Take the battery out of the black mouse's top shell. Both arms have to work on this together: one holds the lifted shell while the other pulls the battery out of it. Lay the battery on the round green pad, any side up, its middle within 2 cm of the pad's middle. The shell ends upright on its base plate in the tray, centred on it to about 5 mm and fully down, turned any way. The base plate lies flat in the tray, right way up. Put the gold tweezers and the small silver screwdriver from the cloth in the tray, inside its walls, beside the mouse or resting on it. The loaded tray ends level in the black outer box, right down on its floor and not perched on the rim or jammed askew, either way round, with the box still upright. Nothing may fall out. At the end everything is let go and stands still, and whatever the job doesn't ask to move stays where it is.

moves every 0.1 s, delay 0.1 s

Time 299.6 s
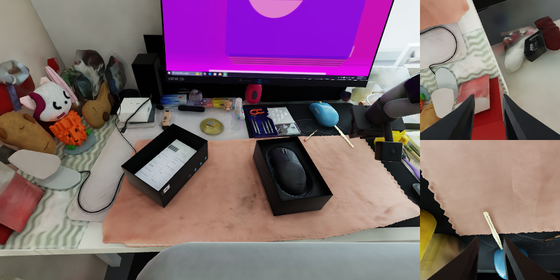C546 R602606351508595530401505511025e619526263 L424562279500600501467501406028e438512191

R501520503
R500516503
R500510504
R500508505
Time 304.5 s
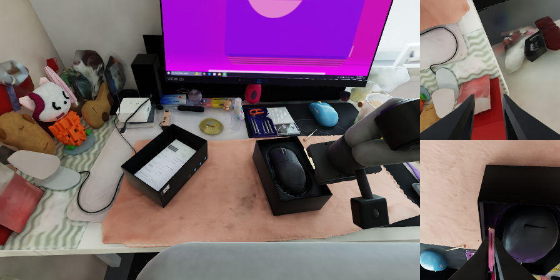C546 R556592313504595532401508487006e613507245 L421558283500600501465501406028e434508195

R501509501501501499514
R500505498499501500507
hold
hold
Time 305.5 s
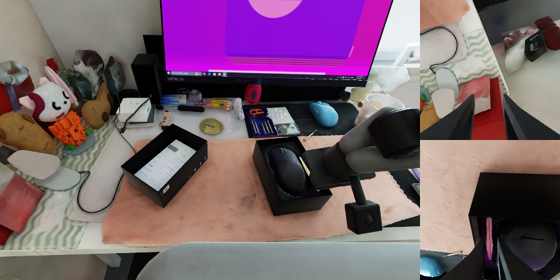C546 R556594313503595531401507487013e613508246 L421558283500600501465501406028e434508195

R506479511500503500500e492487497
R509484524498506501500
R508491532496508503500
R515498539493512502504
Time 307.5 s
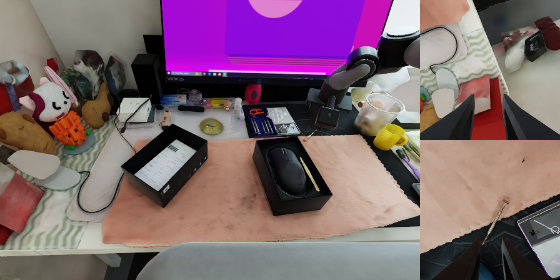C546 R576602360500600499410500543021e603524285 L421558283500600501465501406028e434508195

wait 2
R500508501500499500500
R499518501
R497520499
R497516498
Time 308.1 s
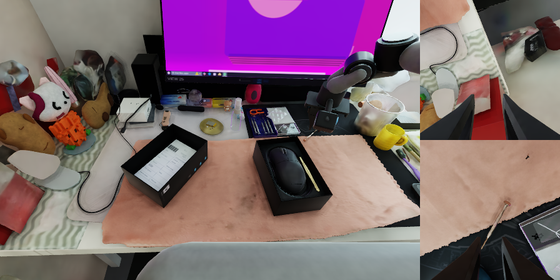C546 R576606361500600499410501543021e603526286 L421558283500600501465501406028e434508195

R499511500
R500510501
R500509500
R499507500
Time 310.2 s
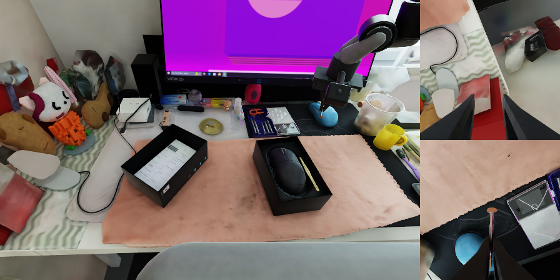C546 R575586362499600500410499543004e602518284 L421558283500600501465501406028e434508195

R502504497
R500500500500500500496
R500500500
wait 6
R497500494500497499496
R494501489500495499496
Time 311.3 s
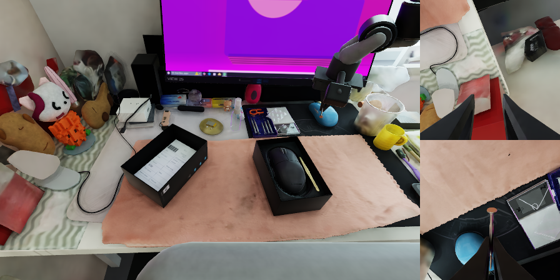C546 R575587362499600500410500543004e602518284 L421558283500600501465501406029e434508195

R486501478499490499496
R482500471499486498496
R477498465500482497496
R477498462501480497496
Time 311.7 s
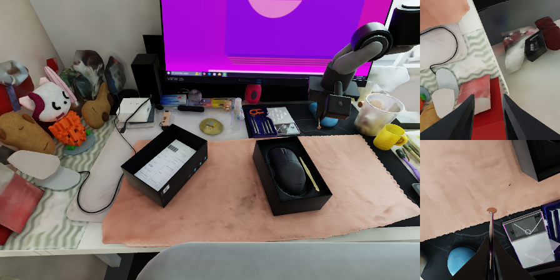C546 R569588352502600498404502528004e604516280 L421558283500600501465501406029e434508195

R477499461500480497496
R478499462500481497496
R480499467500484497496
R482499471500486498496
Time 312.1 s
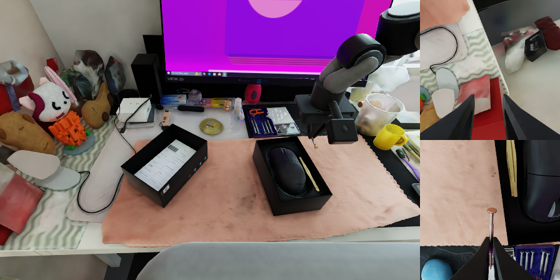C546 R559589337507600499400507501004e606513276 L421558283500600501465501406029e434508195

R489504481500490498496
R492509486500493499496
R496514493500497500496
R497517496
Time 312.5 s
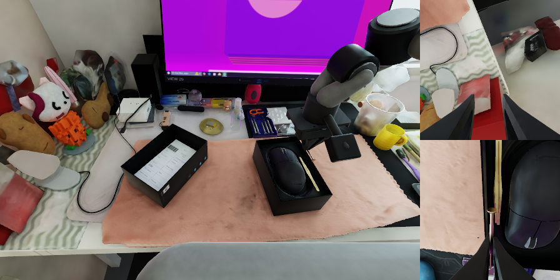C546 R555591330509600501401509488004e606513274 L421558283500600501465501406029e434508195

R500512498499500500514e503510503
R499505497499500500507e502507502
hold
R501498501
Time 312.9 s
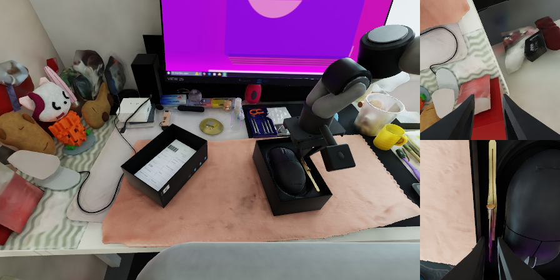C546 R554595329508600499401508487012e607516275 L421558283500600501465501406029e434508195

R500498502
R500497502
R500498501
R500491501
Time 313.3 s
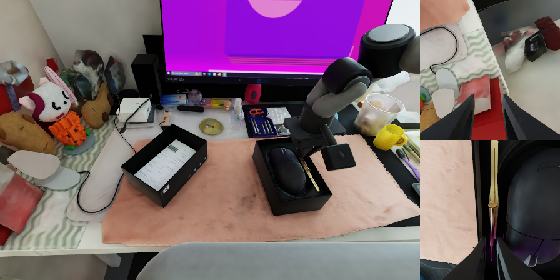C546 R555595329509600500401509487012e607515275 L421558283500600501465501406029e434508195

R499483500
R499472501
R499466500
R490471497501499501500
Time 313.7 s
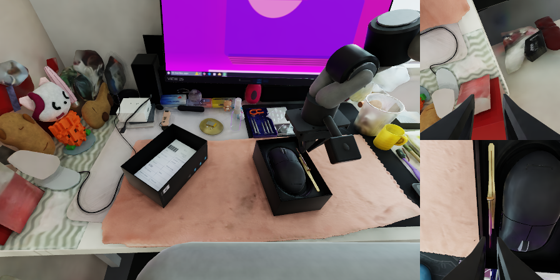C546 R554588328508600499401508488012e606512274 L421558283500600501465501406029e434508195

R483479493500499502500
R471489486499500503500
R461494482500500504500
R460500479499498504505
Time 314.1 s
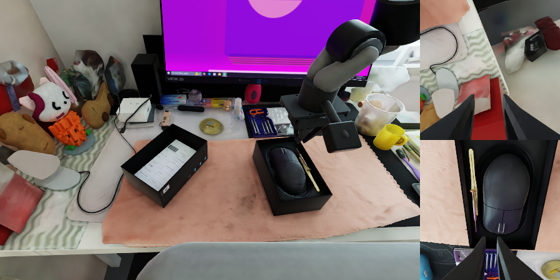C546 R546580326505600500401505489012e605509273 L421558283500600501465501406029e434508195

R464502481498499504505
R474508487499500503500
R483513490
R493517495
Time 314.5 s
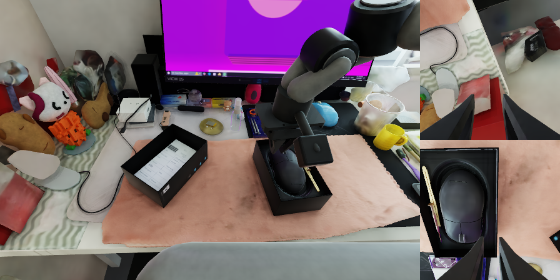C546 R533581320501600500401501488016e603509276 L421558283500600501465501406029e434508195

R496519496
R498513497
R498506496
R498502498
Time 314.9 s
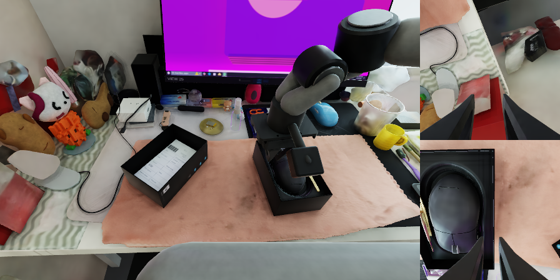C546 R533586320502600500401501488016e603511277 L421558283500600501465501406029e434508195

R498502498
R498502498
R498502498
R499502498
hold
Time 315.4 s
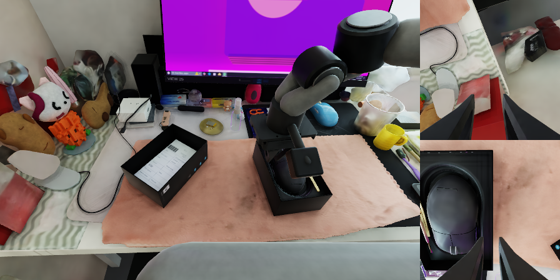C546 R532586319501600499401501488016e603511277 L421558283500600501465501406029e434508195

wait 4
R499508499
R499515498
R499520495499499501500
R499520497
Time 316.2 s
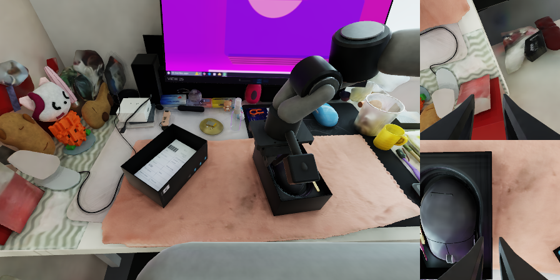C546 R532591319501600499401501488016e603513278 L421558283500600501465501406029e434508195

R499517499
R499515499
R500507500500500500484
R500502500499500500484
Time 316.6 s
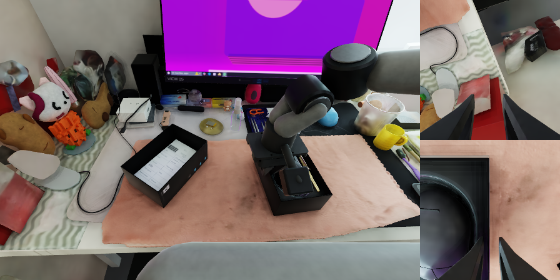C546 R531597318500600499401500487010e603516280 L421558283500600501465501406029e434508195

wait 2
R501499502
R501499502
R501490501
R501480501
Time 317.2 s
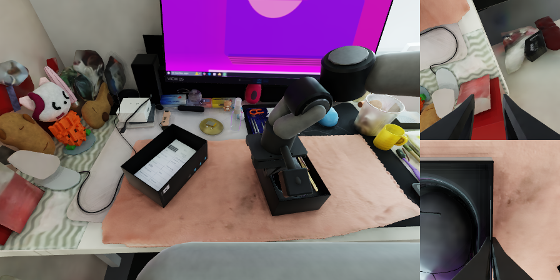C546 R531598318500600498401500487002e603516280 L421558283500600501465501406029e434508195

R501463502
R502450505503500499498
R496451505503502498498
R490458504502504498498
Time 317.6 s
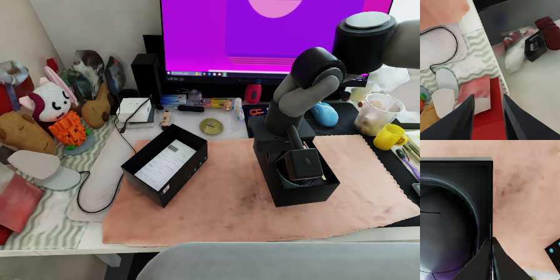C546 R531584318499600497401499488002e602511278 L421558283500600501465501406029e434508195

R476472505500508498498
R464480507500511498498
R456489505500512498498
R453493505500512497498
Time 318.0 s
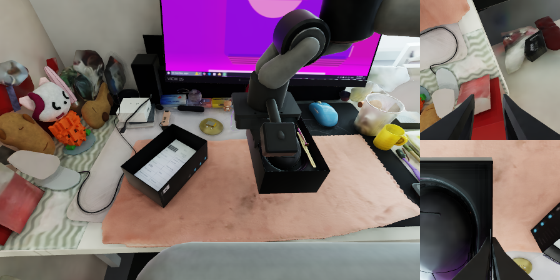C546 R520575319501600495400501501002e596506282 L421558283500600501465501406029e434508195

R452494505499513497498
R451494504499513497498
R451494504499513497498e455489519
R451494504499513498498e452487516
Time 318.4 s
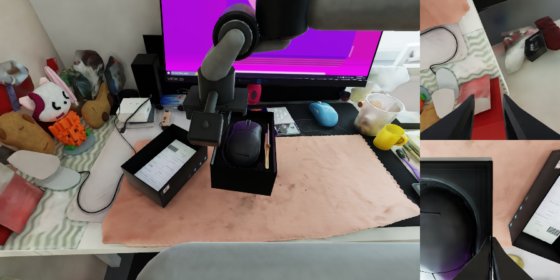C546 R501574321504600492403506522002e583506293 L421558283500600501465501406029e434508195

R452495504500513497498
R451496503499513497498
R451496502499513498498
R450494502499513498498
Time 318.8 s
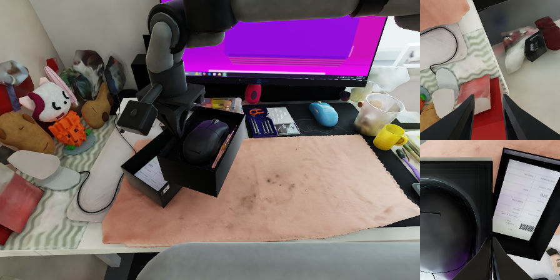C546 R482573324505599489410509542002e564504299 L421558283500600501465501406029e434508195

R456496502499511498498e451495500
R462497503499510498498e455494496
R475502510500506498498
R484507515500503499498
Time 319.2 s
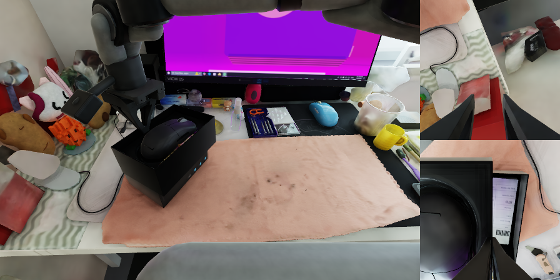C546 R465572327506599486418512555002e546504301 L421558283500600501465501406029e434508195

R493509515
R497509515
R500505508e492498497
R501502502e495495496
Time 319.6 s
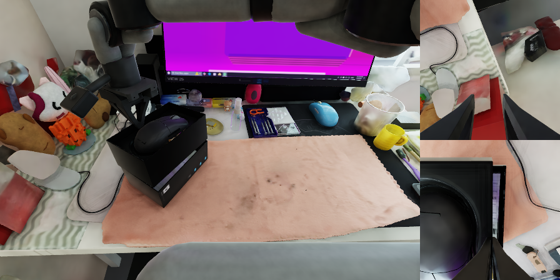C546 R462575333505599486419512557002e541507301 L421558283500600501465501406029e434508195

R500498500
R498496500
R498496501
R498496501
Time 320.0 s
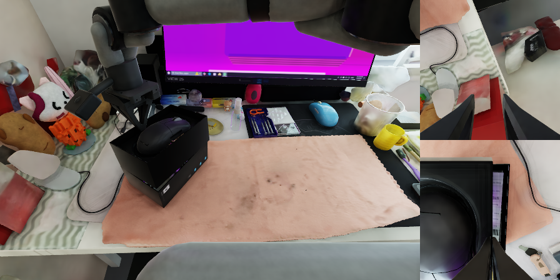C546 R463576333507599485419514557002e539507301 L421558283500600501465501406029e434508195

R499497501
R499498500
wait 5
R497505502
R493509505
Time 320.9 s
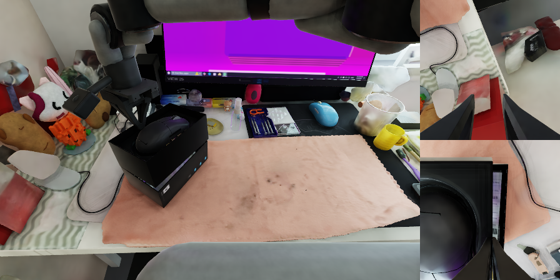C546 R462575333506599486419513557002e539507301 L421558283500600501465501406029e434508195

R494511506
R497511504
R500509506e493501498
R501508507e492500497
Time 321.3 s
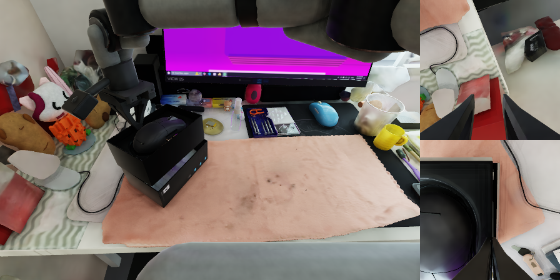C546 R460578336505599486419512557002e536508301 L421558283500600501465501406029e434508195

R501506506
R499504505
R499505505
R500506505
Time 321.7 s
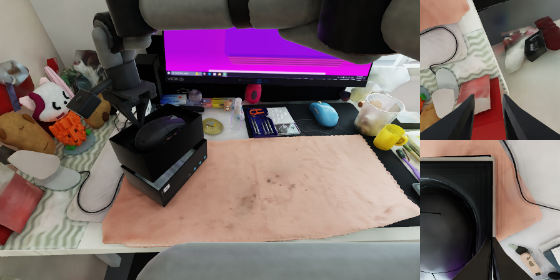C546 R459579338505599487419512557002e534509300 L421558283500600501465501406029e434508195

R500506505
R500506504
R502508504
R502510504
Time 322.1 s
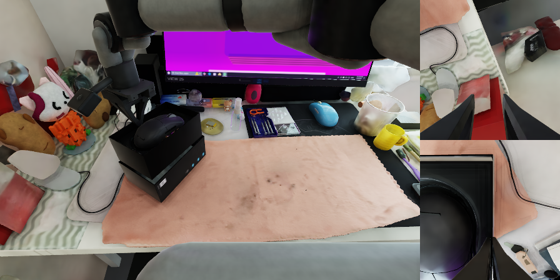C546 R458580341505599487419511557002e532510300 L421558283500600501465501406029e434508195

R504510502500499500498
R505510499501499500498
R505510499e504501501 Le500500500
R506509499502501500498e506498500
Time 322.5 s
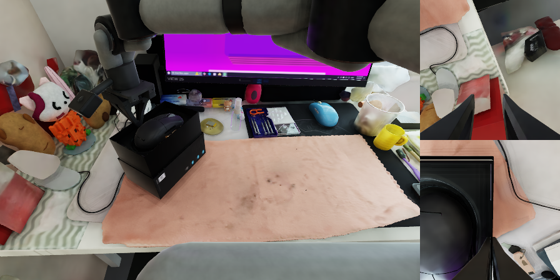C546 R460585337504599488417510554002e535514299 L424562279500600501467501406029e438512191

R507509499504501501498
R508507497505501502498
R506505496505501502498
R507507496504501501498
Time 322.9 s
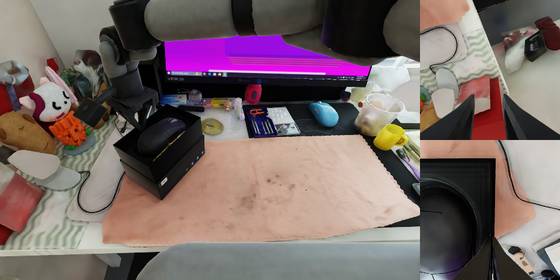C546 R461588337501600494417504555002e538513299 L424562279500600501467501406029e438512191

R507509497504500500498
R506507498
R505504500
R504503500
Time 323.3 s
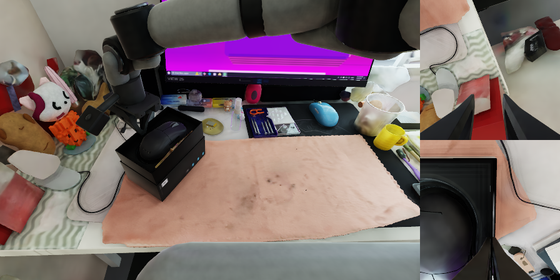C546 R461589335499600499416500555002e540512299 L424562279500600501467501406029e438512191

R504503500
R504503501
R504503500
R504503500
R504503500
R503502500
R503502500
R502502501
R503502499498501500498
R503502496497501501498
R504503495496500502498
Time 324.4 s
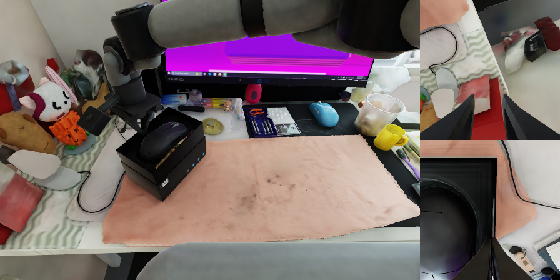C546 R462589336499600499417500555002e541512299 L424562279500600501467501406029e438512191

R503503493496500502498
R501501493497500502498
R498498493498499503498
R496497495499499503498
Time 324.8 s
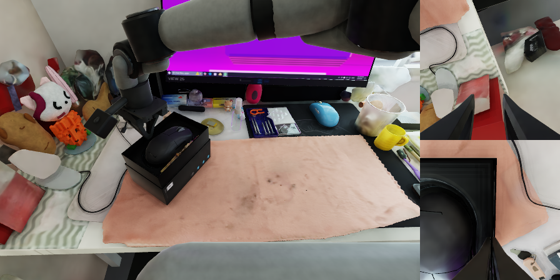C546 R465591334499600495417502556002e543512300 L424562279500600501467501406029e438512191

R496497498
R495497498
R496497498
R496497498
R495497498
R496497499
R496498499
R497498499
R497497500
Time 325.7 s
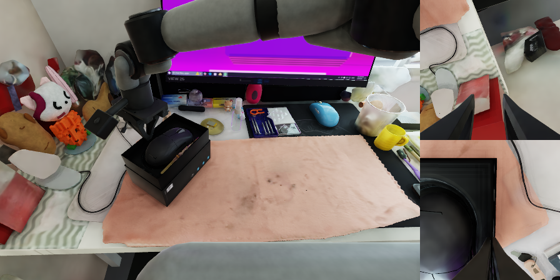C546 R465591333498600494417501556002e544512300 L424562279500600501467501406029e438512191

R498498500
hold
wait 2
R500505500
R500511500
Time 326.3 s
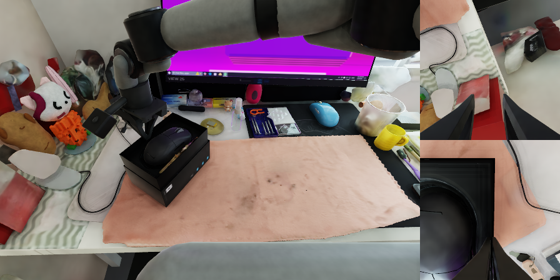C546 R464591333497600494417501556002e544512300 L424562279500600501467501406029e438512191

R500515500
R501517500
R502510501500500499514
R502505501500500499512
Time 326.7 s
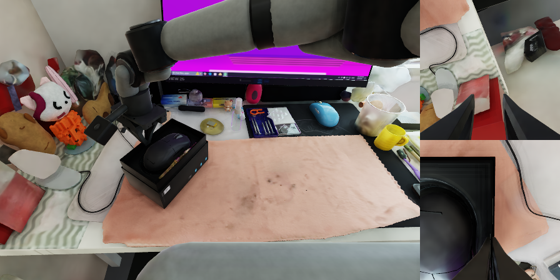C546 R463595332496600493417501555003e543515301 L424562279500600501467501406029e438512191

R502502502500500499509
R502502502
R502502501
R502502500
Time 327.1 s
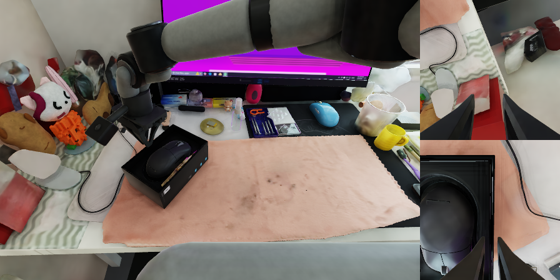C546 R463596332496600493417501555013e543514301 L424562279500600501467501406029e438512191

R501494500
R502486501
R501470501
R500457502
R500457500
R501463500
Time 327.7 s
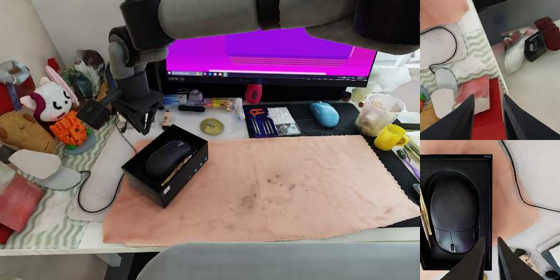C546 R463584333496600493417501555013e544510299 L424562279500600501467501406029e438512191

R502472500
R501478500
R502489499
R501495499
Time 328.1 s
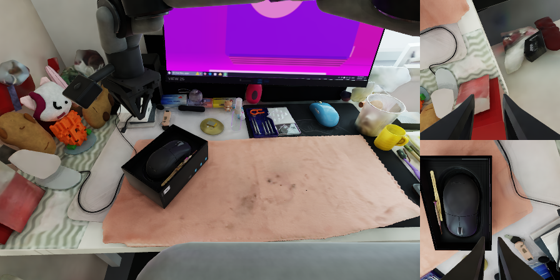C546 R463575333497600494417501555013e545506297 L424562279500600501467501406029e438512191

R501497499
R500498498
R500497498
R500498499
hold
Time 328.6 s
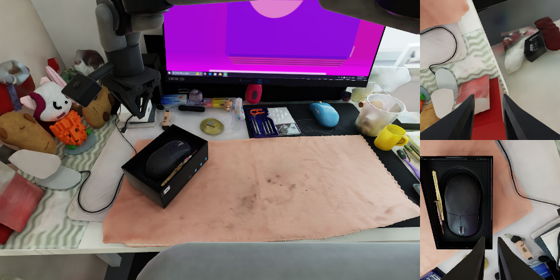C546 R464574333497600493417501555013e545505297 L424562279500600501467501406029e438512191

hold
hold
hold
hold
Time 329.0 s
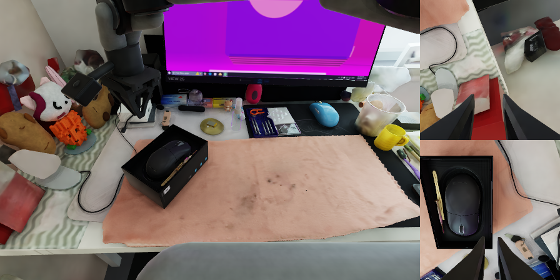C546 R464574333497600493417501555013e545505297 L424562279500600501467501406029e438512191

hold
hold
hold
hold
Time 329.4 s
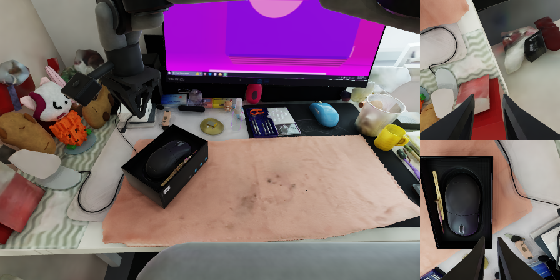C546 R464574333497600493417501555013e545505297 L424562279500600501467501406029e438512191

hold
hold
hold
hold
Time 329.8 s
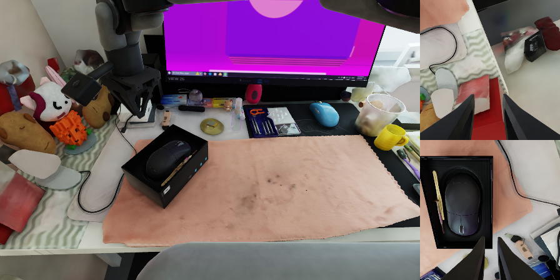C546 R464574333497600493417501555013e545505297 L424562279500600501467501406029e438512191

done
